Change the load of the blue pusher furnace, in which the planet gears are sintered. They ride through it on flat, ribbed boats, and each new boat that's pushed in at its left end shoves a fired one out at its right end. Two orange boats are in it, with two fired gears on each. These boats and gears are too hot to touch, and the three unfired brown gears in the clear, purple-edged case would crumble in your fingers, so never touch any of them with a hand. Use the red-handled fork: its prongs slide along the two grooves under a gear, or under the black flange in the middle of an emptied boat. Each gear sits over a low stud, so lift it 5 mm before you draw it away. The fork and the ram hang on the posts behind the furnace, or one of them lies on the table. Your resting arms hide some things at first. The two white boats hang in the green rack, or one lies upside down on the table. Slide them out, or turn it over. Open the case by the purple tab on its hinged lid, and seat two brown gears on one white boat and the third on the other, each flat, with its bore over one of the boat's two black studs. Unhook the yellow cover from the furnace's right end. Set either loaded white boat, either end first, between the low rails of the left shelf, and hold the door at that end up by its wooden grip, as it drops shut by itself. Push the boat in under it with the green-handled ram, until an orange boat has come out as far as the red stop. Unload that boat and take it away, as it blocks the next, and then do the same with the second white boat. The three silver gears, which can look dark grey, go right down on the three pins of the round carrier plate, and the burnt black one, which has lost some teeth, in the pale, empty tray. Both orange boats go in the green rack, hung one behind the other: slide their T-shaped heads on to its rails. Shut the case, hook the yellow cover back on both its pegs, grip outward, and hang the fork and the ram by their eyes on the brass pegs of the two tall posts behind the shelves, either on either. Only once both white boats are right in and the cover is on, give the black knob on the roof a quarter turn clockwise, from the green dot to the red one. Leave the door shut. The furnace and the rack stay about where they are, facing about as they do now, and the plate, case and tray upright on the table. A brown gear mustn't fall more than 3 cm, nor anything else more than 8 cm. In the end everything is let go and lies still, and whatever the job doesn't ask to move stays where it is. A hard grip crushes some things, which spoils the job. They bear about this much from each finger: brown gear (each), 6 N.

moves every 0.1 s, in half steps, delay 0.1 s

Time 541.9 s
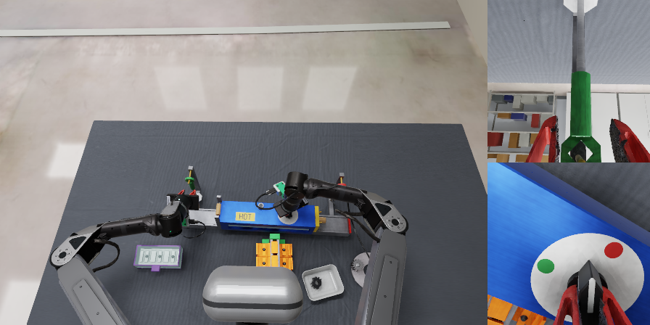C561 R536781349500600500593500537012 L446769368504571571400499506029

R500500502500580500490
R500500502500544500490
R500500500500508502490
hold
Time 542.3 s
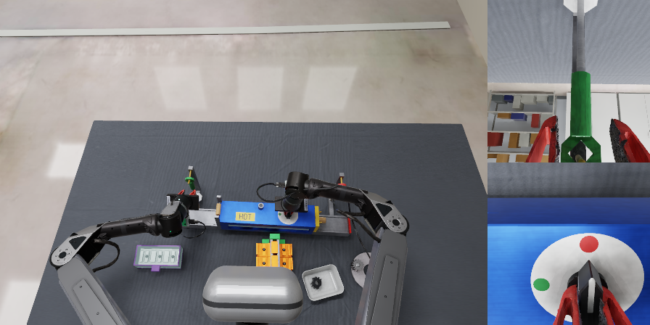C561 R536781349500600499600500495012 L446769368504571571400499506029

hold
R500500502502502500523
R500500502502500500523
R502500500500500500517
hold
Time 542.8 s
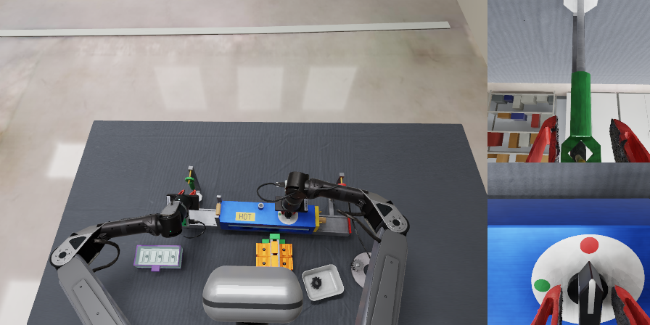C561 R536781350499600500600501495032 L446769368504571571400499506029

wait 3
R502488500
R502476499
R504472499
R503466503
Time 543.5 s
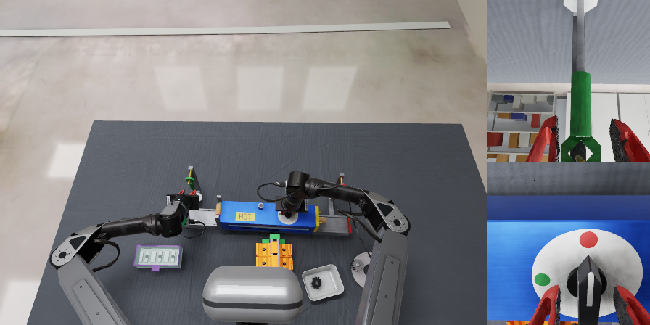C561 R536779349499600499600501495034 L446769368504571571400499506029

R503466503
R501472502
R502472500
R502468500
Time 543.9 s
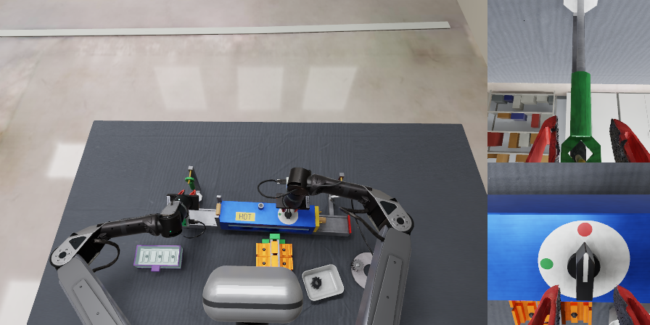C561 R536774349499600499600501495034 L446769368504571571400499506029

R501470502
R501482502
R502494500
hold
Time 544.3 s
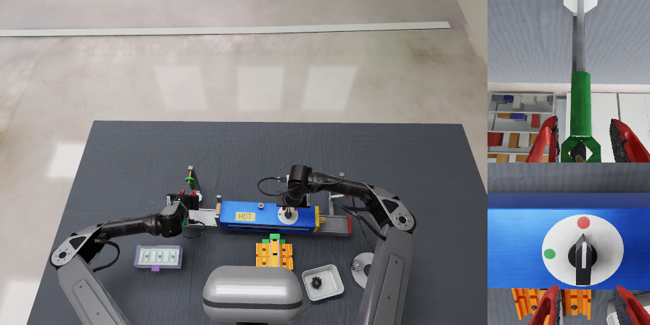C561 R536770350499600500600501495034 L446769368504571571400499506029

hold
hold
hold
hold
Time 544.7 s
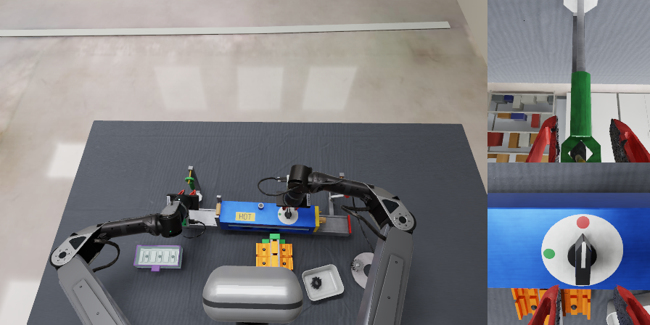C561 R536770350499600500600501495034 L446769368504571571400499506029

hold
hold
hold
hold
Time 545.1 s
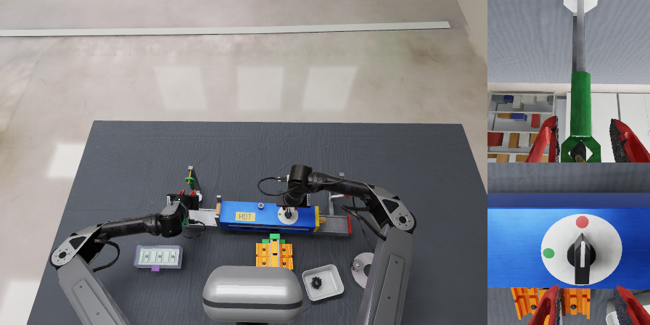C561 R536770350499600500600501495034 L446769368504571571400499506029

hold
hold
hold
hold
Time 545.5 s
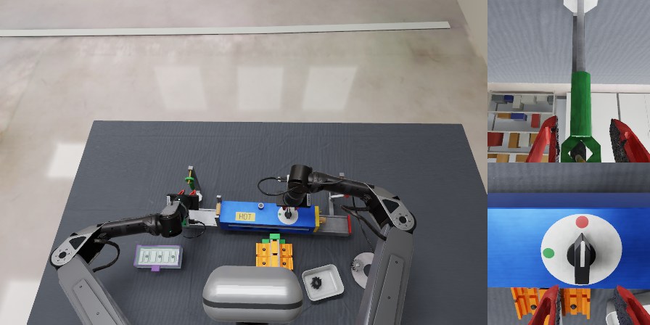C561 R536770350499600500600501495034 L446769368504571571400499506029

done
